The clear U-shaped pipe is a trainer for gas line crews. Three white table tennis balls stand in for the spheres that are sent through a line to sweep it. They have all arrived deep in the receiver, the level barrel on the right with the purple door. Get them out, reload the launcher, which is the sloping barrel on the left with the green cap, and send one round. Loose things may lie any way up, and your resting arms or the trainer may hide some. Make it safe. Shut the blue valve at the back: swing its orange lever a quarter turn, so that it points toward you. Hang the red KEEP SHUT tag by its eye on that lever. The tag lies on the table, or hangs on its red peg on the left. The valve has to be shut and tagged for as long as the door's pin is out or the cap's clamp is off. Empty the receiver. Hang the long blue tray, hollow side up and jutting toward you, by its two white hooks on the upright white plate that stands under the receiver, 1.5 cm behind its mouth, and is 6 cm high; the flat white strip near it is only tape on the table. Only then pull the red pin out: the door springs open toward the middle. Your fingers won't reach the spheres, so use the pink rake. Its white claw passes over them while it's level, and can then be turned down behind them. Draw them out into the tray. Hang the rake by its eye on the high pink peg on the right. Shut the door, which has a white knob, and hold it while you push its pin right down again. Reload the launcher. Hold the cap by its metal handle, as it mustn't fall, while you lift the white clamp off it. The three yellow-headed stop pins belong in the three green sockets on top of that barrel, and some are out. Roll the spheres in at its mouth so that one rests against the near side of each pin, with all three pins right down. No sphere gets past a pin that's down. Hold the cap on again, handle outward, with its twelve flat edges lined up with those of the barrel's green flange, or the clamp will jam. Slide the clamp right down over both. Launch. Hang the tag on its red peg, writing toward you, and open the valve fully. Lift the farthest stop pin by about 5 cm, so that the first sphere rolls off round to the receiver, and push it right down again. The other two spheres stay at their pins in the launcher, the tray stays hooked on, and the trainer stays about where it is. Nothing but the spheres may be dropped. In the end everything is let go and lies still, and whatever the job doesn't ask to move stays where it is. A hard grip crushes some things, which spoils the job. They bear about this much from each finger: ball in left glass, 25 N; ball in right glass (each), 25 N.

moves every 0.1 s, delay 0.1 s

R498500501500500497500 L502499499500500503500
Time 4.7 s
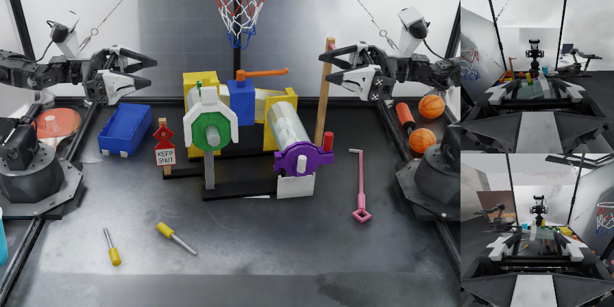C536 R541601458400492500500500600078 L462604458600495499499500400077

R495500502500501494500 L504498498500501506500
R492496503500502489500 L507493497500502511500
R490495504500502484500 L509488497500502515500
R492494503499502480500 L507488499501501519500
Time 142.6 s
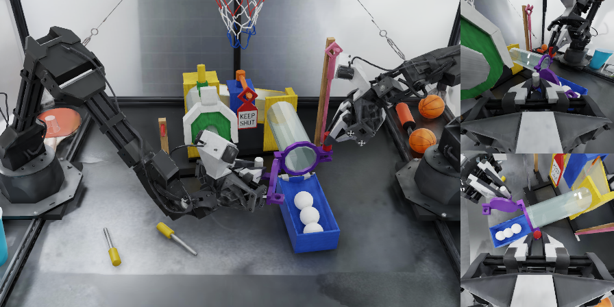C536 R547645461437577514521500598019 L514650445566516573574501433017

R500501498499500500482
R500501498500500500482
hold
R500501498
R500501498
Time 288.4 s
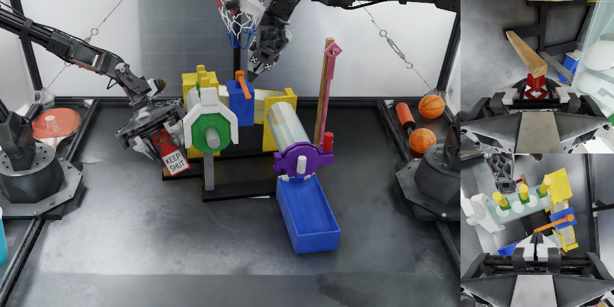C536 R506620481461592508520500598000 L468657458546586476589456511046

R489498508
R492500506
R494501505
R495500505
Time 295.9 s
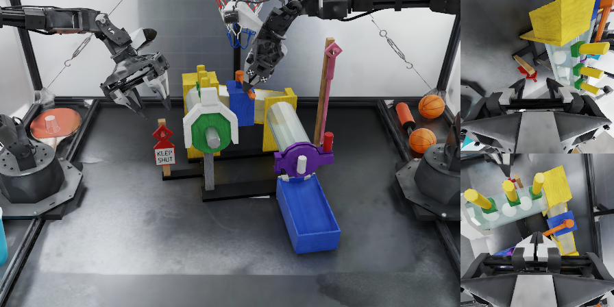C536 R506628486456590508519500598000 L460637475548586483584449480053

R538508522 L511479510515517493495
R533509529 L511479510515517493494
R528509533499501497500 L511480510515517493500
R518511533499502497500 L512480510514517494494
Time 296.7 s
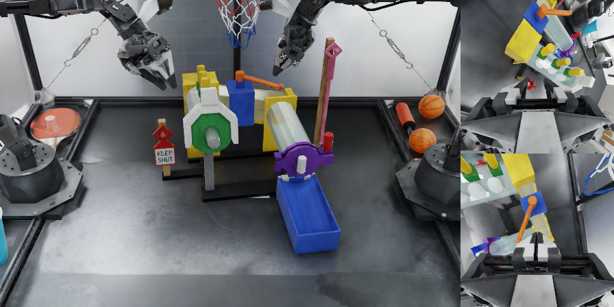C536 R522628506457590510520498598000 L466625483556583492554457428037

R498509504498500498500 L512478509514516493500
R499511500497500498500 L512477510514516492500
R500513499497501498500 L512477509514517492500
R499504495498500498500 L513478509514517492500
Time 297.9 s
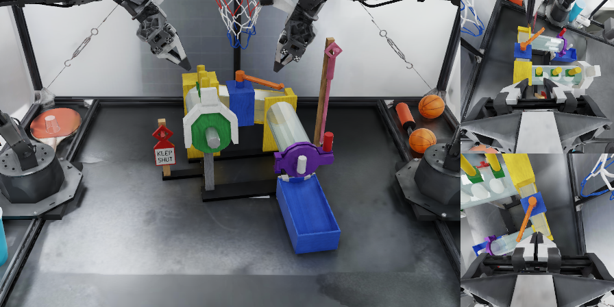C536 R523626504457590510519499598000 L476618492564576495515481403037

R500511498497501498500 L506495493500502498500
R500512498497501498500 L505495494
R500511498497501498500 L504494494
R500511498498501498500 L504494493
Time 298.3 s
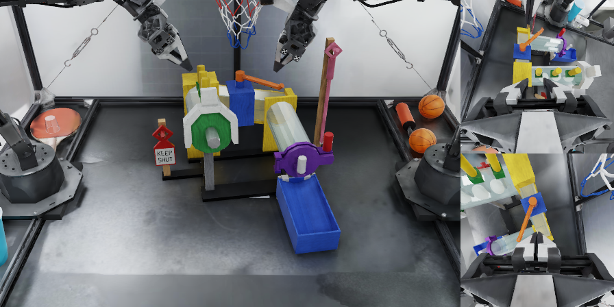C536 R523626504457590509520499598000 L476619491564576495515481403037

R500511499498501497500 L504494493
R501512499498500497500 L504494493
R500511498498500497500 L504494493
R500511498498501498500 L504494493
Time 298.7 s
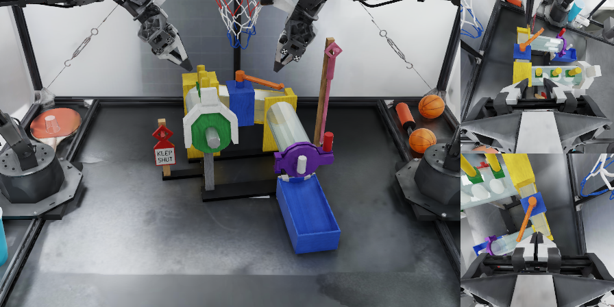C536 R523626505457590510520499598000 L476619492564576495515481403037

R500511498498501498500 L504494493
R500512498498500498500 L504494493
R500512498497500497500 L504494495
R500512498497500497500 L502495497
R500511498498501498500 L501496498
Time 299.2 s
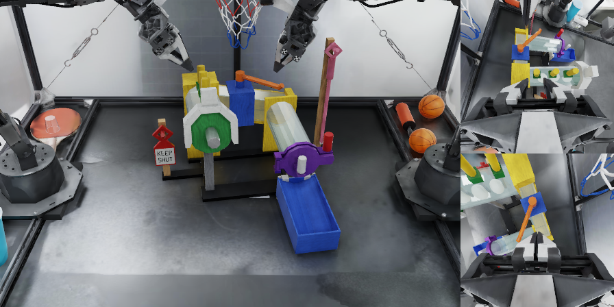C536 R523626504457590509520499598000 L477618490565576494514481403037

R500511499498501498500 L501497499
R500510499 L501497499
R500510498498500498500 L501497499
R500511498498500497500 L501497499
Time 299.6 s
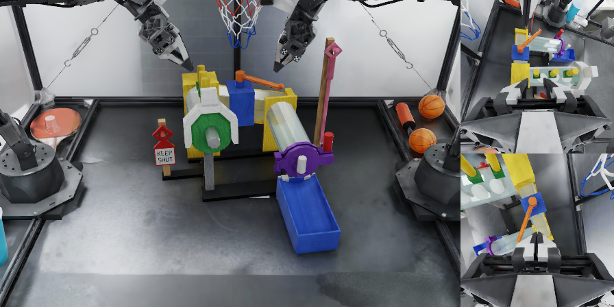C536 R523626505457590510520499598000 L477618490565576494513481403037

R500510498498500498500 L501497499
R500511498498501498500 L500498499
R500510498498501498500 L500498499
R500510498498500498500
R500510498498500498500
R500510498498500497500
R500510498498501498500
R500511498497500498500
R500510498498500498500
R500510498498500498500
R500510499498501497500
R500510499498501497500
R500511498498500498500
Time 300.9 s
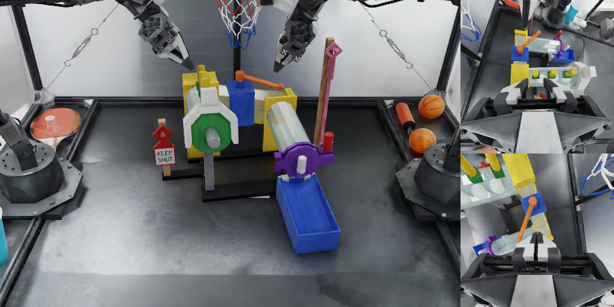C536 R523626504457590509520499598000 L477617490566575494513481403037

R499510498498500498500
R499510498498501498500
R500511498497501498500
R500511498498500498500
R495506490498500498500
R491501482498501498500
R484499470
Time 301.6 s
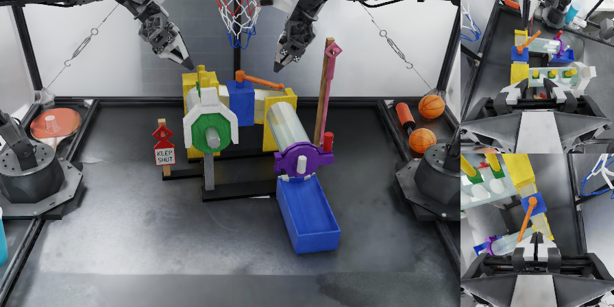C536 R522626503457590509520499598000 L477617490566575494513481403037

R478498464
R482500470
R485514477
R486525481
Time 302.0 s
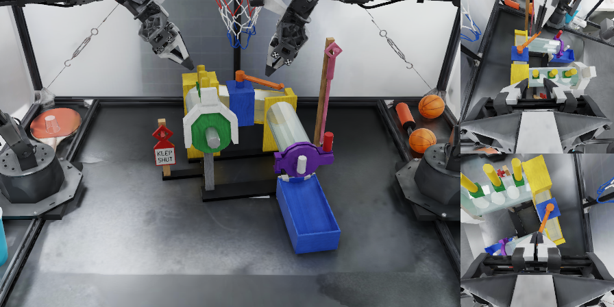C536 R516623493457590509520500598000 L477617490566575494513481403037

R490536487
R495545492499499497500
R504536504499500496500 L508510500
R510523511499500496500 L516520501499500501500
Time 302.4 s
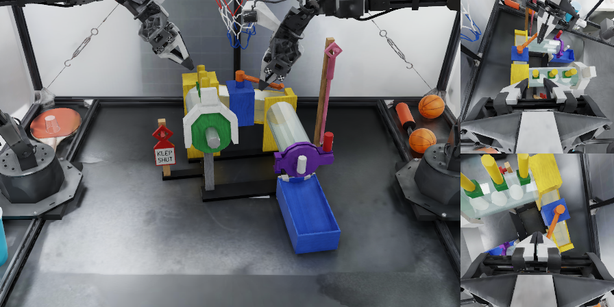C536 R513632490456590509519500598000 L478617490566575495513481403037

R515516518499501497500 L518524499
R517512522498501498500 L515524498
R512509515 L508518498
R510508515498502498500 L503512498
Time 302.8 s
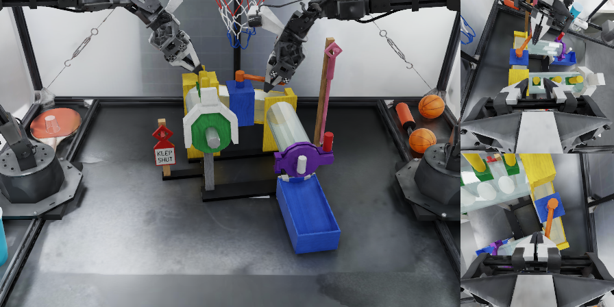C536 R518634497457590509520499598000 L484622490566575494514480403037

R509508513 L500508499
R509508514 L499507499
R507508514 L498506498
R505508512 L497504498
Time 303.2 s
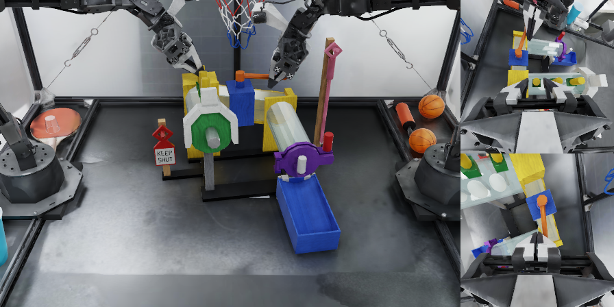C536 R520634501458590509520500598000 L484623490566575494514480403037

R503509510 L497503498500501501500
R501508507 L497503498
R500508508 L498503498
R500508508 L498503498
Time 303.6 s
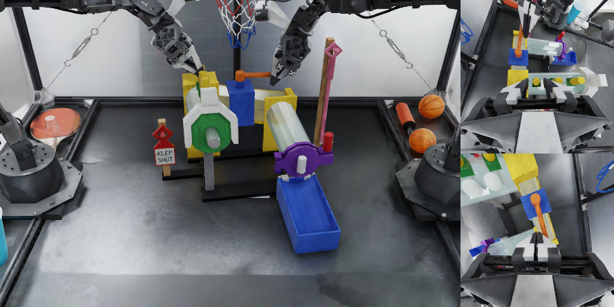C536 R521634503458590509520499598000 L484623490566575494514480403037

R501508510 L498503498
R500509508 L498503498
R500509506 L498503498
R501508506 L498502498
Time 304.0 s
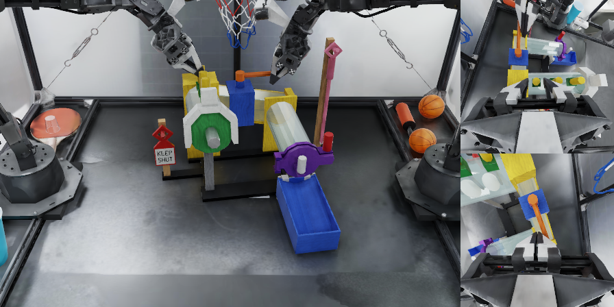C536 R521634504458590508519500598000 L484623490566575494514480403037

R501508506 L498501499501500500463
R501509506 L499501500501500500463
R501509506 L499501500500500500478
R501509506 L499501500500500500485
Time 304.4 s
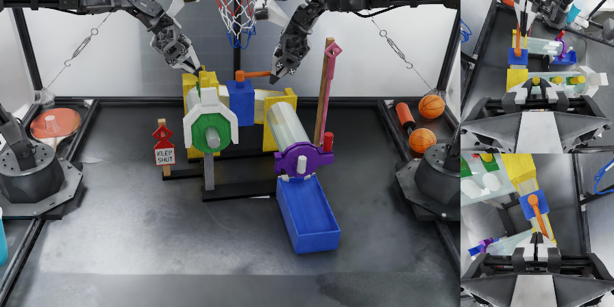C536 R520634504458590508519501598000 L483623489566575494513480403017

R502507506 L499501500500500500485
R502506506 L499501501500500501485
R502504507
R502504507
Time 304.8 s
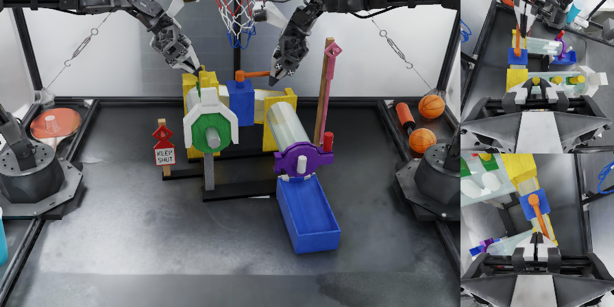C536 R520635504458591507519501598000 L483623489566575494513481403017

R503504507
R503503507
R503503507
R503503507
R503503507
R503503507
R503503507
R503503507
R503503507
R503503507
R503503507
R502500499 L500488503500499499490
R502497492500500500500 L499476506501499498490
R504481486500500500514 L498468508
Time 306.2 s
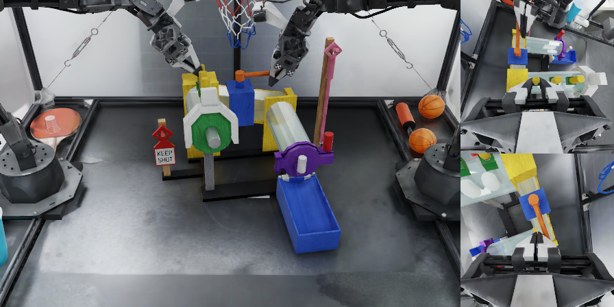C536 R520635504459591507519501598000 L483621490565576494513481403017

R506467480500499500510 L497465508
R505459477500499501532 L498471507
R504460477500498502526 L498479507501499499490
R504466478499498501515 L499484506
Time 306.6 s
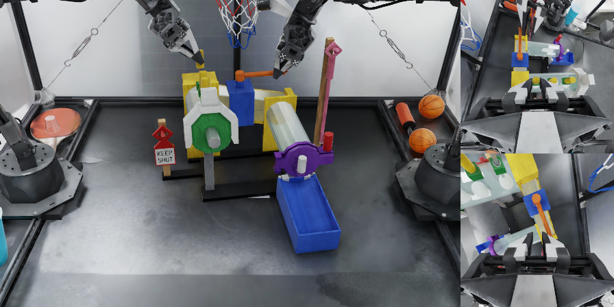C536 R523626501460591508521500598027 L483614491565576494513481403017

R503472481 L499488506
R501482484 L500492505
R500484485500498502509 L500495504
R501485485500498502509 L500497503500500499490
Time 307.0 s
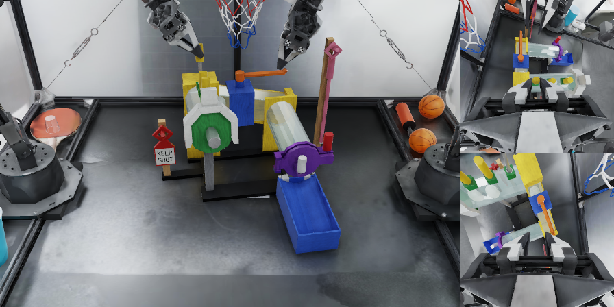C536 R524619498460591508521501598039 L483612491565576494513481403017

R501485485500498501506 L500498502
R500486485 L500497502
R500487486 L500498502
R500487486 L500498501
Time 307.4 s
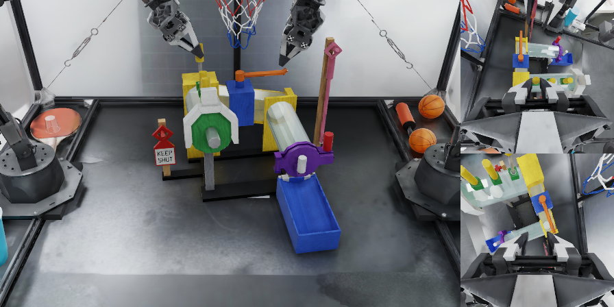C536 R525615497460591508520500598045 L483612491565576494513481403017

R500488486 L500499501
R500489487
R499491487
R499493489
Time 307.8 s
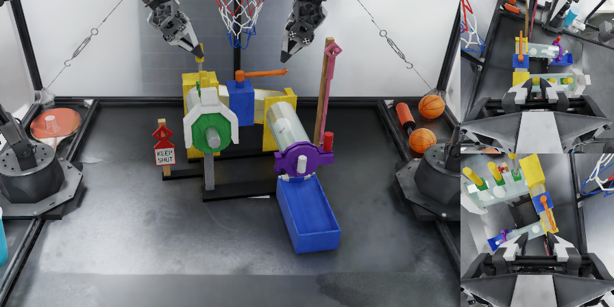C536 R526613496460591508520500598045 L483612491565576494513481403017

R499495489
R499495490
R498495490
R498496490
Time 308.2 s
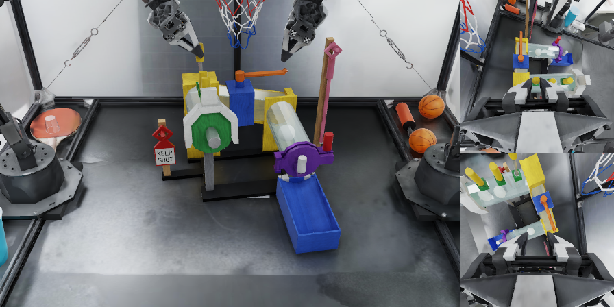C536 R526613496460591508520500598045 L483611492565576494513481403017

R498496490
R498496490
R498496490
R499497491
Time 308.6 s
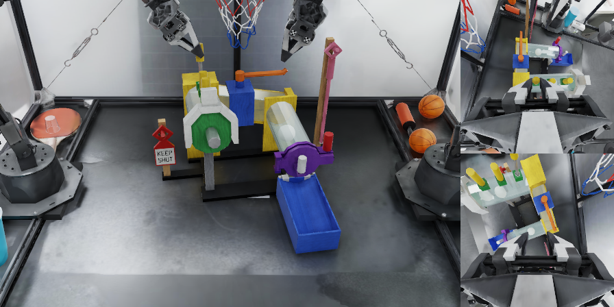C536 R526612495459591508520500598045 L483611492565576494513481403017

R499498494
R500499496
R500499496
R500499496
R499500496
R499500496
R500500497
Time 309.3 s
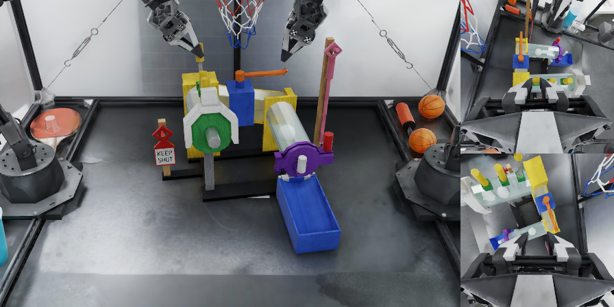C536 R526612494459591508519500598045 L483611492565575494513481403017

R500500498
R500500498
R500500498
R500500498
R500500498
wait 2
L500505498
L500510495
L501517494
L501521493
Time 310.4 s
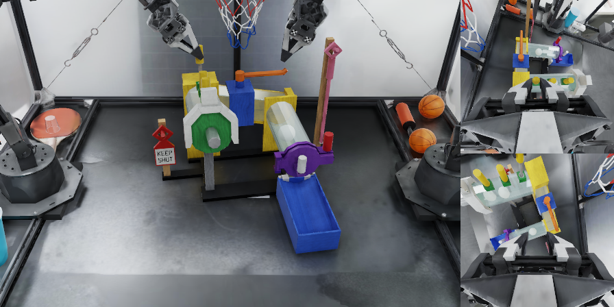C536 R525612493459591507519501598045 L482614491566575495514481403017

L501519493
L501516494
L501514494
L501512495
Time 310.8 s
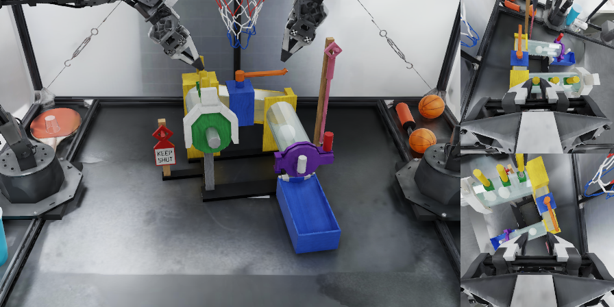C536 R525612493459591507519501598045 L483619490566575495514481403017

L501512495
L501512496
L501511496
L501511496
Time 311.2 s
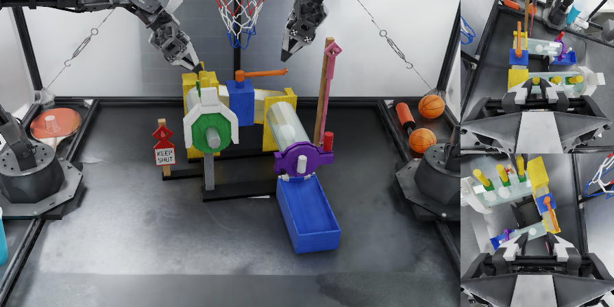C536 R525612493459591507519501598045 L483622490566575495514481403017

L501510497
L501508497
L500506497
L500506497
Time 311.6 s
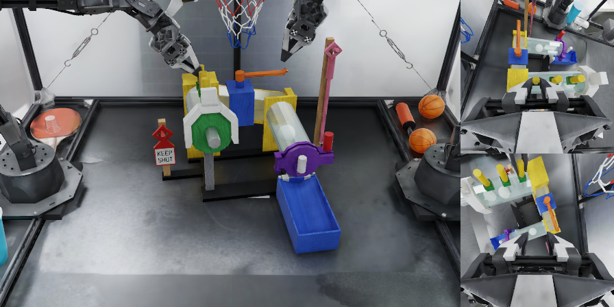C536 R525612493459591507519501598045 L483623489567574495513481403017

L500505498
L500505498
L500505498
L500505498
L500505498
L500505498
L500505498
L500505498
L500504498
L500504498
L500504498
L500504498
L500504498
L500504499
L500503499
L500503499
L500503499
L500503499
L500503499
L500503499
L500503499
L500503499
L500503499
L500503499
L500503499
L500503499
L500503499
L500503499500501501520
L500503499500501501520
L500502499500500501516
L501496500
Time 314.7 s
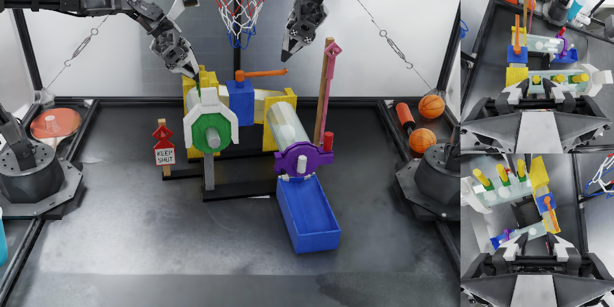C536 R526612493459591507519501598045 L483626489565576494513481403034

L501495499
L501495499
L501494499
L496486500
L491478501
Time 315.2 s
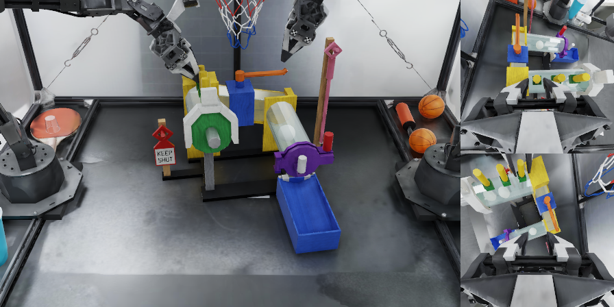C536 R526612493459591507519501598045 L482626489564577494513481403036

L483461503
L478446506501499496500
L479440507501499496509
L483443506501499496509
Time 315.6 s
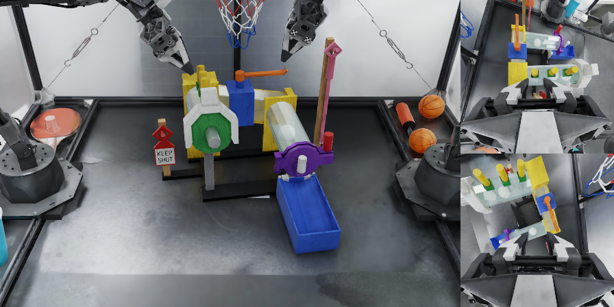C536 R526612493459591507519501598045 L475615489563578492512480403040

L491459504502499496505
L496475503502498497500
L499483502502498497500
L500485502502499496500
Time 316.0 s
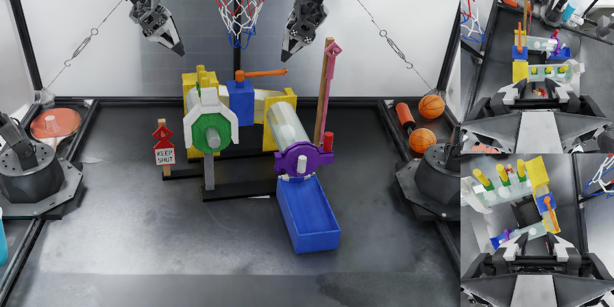C536 R526612493459591507519501598045 L472609490562578492512480403044

L501485501501499496500
L501485501501499496500
L501485502502499496500
L501486502502499496500
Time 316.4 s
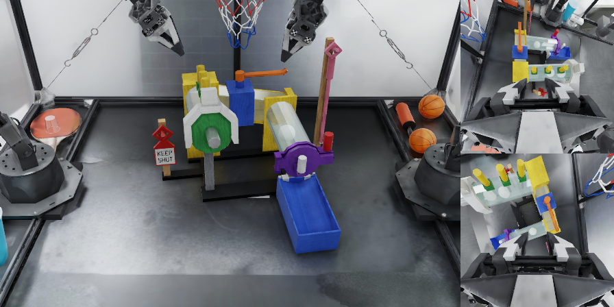C536 R526612493459591507519501598045 L472608490563578492512480403044

L501486502502499496500
L501486502501499496500
L501486502502499496500
L501486502502499496500
L501486502502499496500
L501486502502499496500
L501486502502499496500
L501486502502499496500
L501489502501499497500
L501493502
L501497501
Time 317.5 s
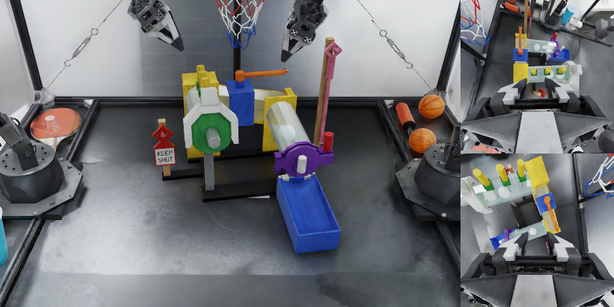C536 R526612493459591507519501598045 L473606490565576493512481403044

L500498501
L500498501
L500498501
L500498501
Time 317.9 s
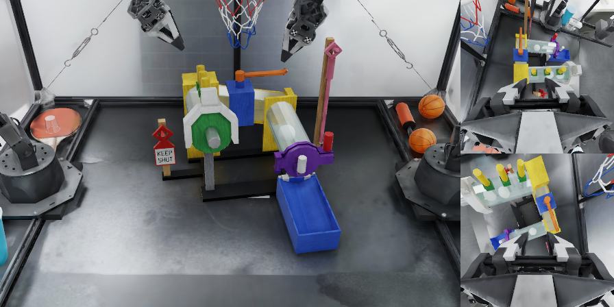C536 R526612493459591507519501598045 L473606490565576493512481403044

L500498501
L500498501
hold
hold
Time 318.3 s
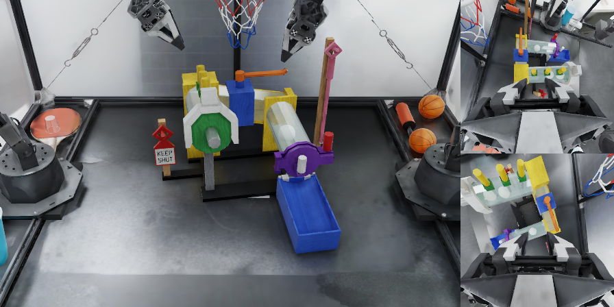C536 R526612493459591507519501598045 L473605490565576493512481403044

hold
hold
hold
hold
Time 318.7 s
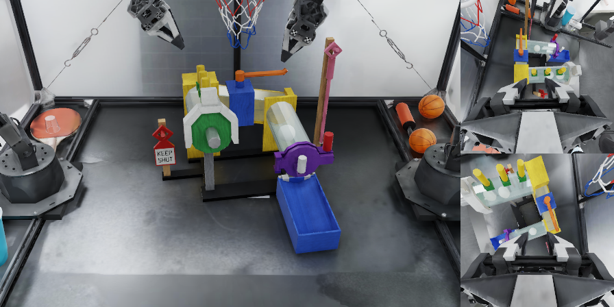C536 R526612493459591507519501598045 L473605490565576493512481403044

done
